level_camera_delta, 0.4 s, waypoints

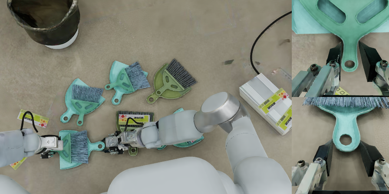R -186 1454 160, -73 68 -4, -8 -3 100, 39. L -392 1457 146, 11 99 3, 4 3 -100, 24. Camera 1473, 0 97 25, 100 0 0

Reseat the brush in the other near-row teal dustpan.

R499500500500500500461 L502463494500487504476
